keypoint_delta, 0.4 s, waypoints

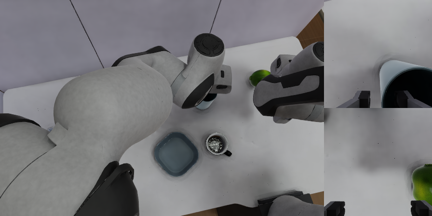R 367 734 273, 0 100 -1, 9 1 100, 76. L 116 735 293, 4 100 -1, 100 -4 -6, 28. Camera 835, 0 95 31, 100 0 0

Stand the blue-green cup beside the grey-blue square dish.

R500500500499500495500500504 L502509501471500503528498500
